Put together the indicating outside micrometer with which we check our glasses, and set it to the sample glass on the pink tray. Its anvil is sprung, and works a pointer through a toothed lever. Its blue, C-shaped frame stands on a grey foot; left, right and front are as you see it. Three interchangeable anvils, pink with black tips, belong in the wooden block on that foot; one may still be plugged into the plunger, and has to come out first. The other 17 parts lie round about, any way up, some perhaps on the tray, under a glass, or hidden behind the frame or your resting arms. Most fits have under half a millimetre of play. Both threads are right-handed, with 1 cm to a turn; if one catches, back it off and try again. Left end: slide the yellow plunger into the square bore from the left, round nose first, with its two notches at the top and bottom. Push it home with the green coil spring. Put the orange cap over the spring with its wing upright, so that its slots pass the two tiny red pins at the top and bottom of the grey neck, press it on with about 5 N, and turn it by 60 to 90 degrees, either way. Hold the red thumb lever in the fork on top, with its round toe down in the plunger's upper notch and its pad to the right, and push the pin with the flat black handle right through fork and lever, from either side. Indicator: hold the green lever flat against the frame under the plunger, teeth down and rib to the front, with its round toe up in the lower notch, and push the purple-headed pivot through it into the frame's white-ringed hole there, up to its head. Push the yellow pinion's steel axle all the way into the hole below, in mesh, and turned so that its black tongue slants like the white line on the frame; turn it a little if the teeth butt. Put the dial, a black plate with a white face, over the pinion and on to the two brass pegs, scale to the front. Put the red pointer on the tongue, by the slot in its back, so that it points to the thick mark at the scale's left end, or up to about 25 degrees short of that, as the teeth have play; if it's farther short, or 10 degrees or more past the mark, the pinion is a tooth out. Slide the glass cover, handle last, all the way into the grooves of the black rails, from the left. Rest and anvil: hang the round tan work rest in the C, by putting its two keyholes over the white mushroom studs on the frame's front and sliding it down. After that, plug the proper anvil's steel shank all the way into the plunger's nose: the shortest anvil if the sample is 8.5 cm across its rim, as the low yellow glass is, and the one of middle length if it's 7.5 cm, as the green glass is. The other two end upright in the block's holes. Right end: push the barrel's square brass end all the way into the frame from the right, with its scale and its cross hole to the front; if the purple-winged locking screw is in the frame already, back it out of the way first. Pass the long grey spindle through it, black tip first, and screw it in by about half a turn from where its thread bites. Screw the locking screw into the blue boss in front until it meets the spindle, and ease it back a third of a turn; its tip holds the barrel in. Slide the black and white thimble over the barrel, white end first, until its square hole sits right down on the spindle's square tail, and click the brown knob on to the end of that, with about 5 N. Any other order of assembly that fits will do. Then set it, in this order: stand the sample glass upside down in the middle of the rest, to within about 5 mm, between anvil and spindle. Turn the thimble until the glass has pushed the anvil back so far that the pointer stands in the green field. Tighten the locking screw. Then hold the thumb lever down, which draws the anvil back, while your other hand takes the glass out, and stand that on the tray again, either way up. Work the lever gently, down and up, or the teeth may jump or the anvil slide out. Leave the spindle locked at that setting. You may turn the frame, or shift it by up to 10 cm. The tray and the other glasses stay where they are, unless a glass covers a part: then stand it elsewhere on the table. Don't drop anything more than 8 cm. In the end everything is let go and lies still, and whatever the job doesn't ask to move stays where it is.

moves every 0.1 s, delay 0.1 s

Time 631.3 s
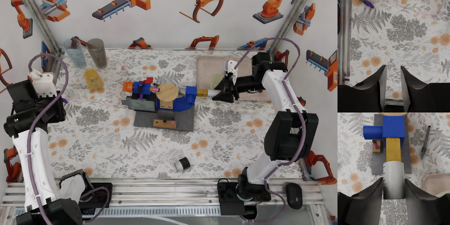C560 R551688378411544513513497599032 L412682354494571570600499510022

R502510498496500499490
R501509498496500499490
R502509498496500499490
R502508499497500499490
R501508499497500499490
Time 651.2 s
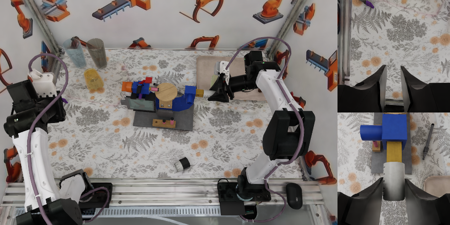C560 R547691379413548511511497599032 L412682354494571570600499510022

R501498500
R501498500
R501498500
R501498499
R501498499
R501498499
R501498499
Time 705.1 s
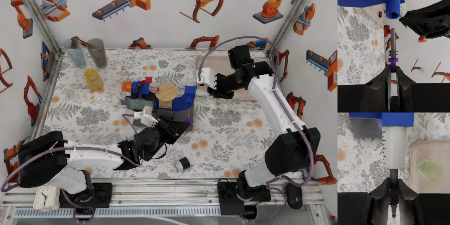C560 R552689378452583528510474596012 L523687346561514578525403498008

R500500500499500500515
R500500500499500500515
R500500499499500500513
R501502497
R501503497
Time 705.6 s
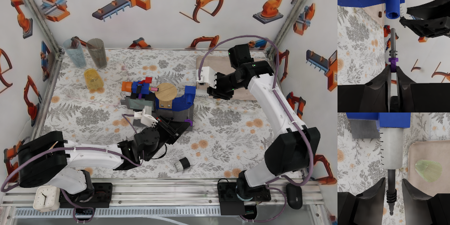C560 R552688379452583528510473596026 L523687346561514578525403498008

R501503497
R501503498
R501503498
R501502499
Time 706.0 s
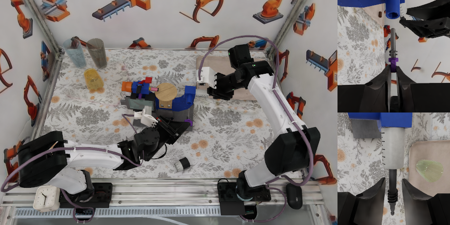C560 R552688379452583528510474596026 L523687346561514578525403498008

R501502499
R501502499
R501502500
R501502500
R501502500
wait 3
R501500498499499500500
R502500496
R505496494499498500500
R508492493
R512486492499498500500
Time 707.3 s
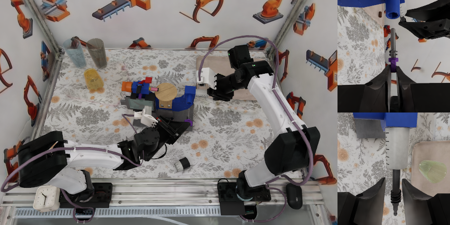C560 R552689377451584525510477597026 L523687346561514578525403498008

R516479493
R515474499503499500500
R513476504505500500500
R515475497503495506500
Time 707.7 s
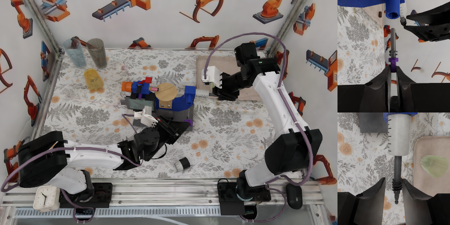C560 R556686376451584524510478597026 L523687346561514578525403498008

R519473489501489513500
R522482491501490514514
R518495493502492512514
R510503496503494510509
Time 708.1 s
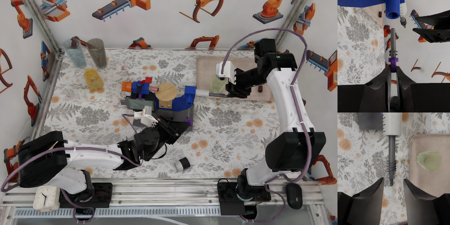C560 R564680376443579524510477597035 L523687346561514578525403498008

R508506498503496508500
R508506499503497506500
R507504500503498505500
R506504501503498504500
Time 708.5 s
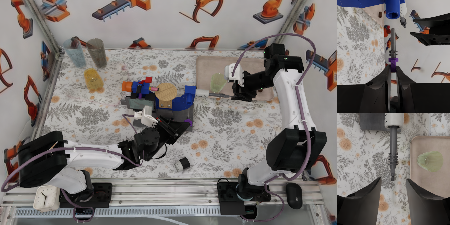C560 R568682375437574524510477597040 L523687346561514578525403498008

R506504502503498504500
R507504503503499504500
R507505503503499504500
R505503502503499503500
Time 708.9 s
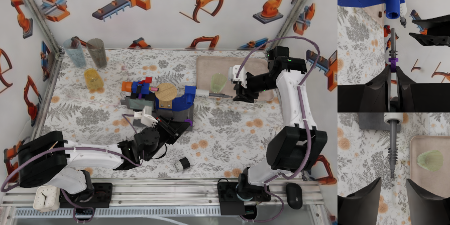C560 R570684376435572525510476597040 L523687346561514578525403497008

R503502502503499502500
R501500503503499501500
R501500503
R501499503
